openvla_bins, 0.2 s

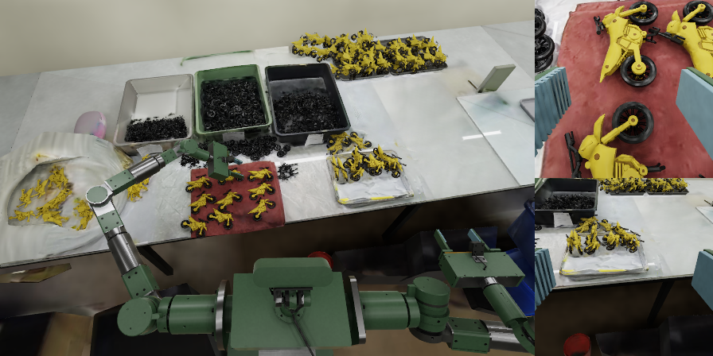R 522 159 810, 1 -57 82, 100 -3 -4, 86. L -122 -39 1284, 72 28 63, 11 86 -50, 66. Camera 1136, -1 -53 -85

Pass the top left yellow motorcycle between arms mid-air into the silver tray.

128 128 128 128 128 128 255 40 146 128 125 111 138 198
